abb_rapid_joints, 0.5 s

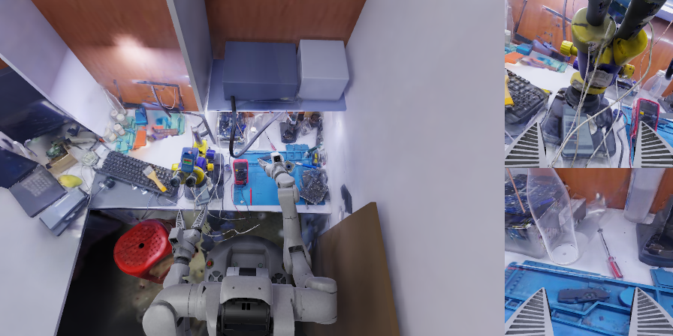R joints -36 3 -11 -107 -13 -72 15, 673 -95 65, 72 19 -67, 27 -96 1, 109. L joints 125 -18 -8 -164 -17 24 -13, 342 258 177, 93 0 -37, 13 -94 32, 119. Camera 58 -6 1338, 40 0 -92, 4 -100 1
T_ROB_R: MoveAbsJ [-36.4,3.1,-10.5,-107.4,-12.9,-72.5,15.2], vmax, fine, tool0;
T_ROB_R: g_MoveTo 109.5;
T_ROB_L: MoveAbsJ [124.6,-18.1,-8.3,-163.6,-16.7,24.4,-13.0], vmax, fine, tool0;
T_ROB_L: g_MoveTo 119.1;

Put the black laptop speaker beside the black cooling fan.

T_ROB_R: MoveAbsJ [-34.1,2.7,-11.7,-104.4,-12.0,-72.7,15.3], vmax, fine, tool0;
T_ROB_R: g_MoveTo 111.1;
T_ROB_L: g_MoveTo 119.0;
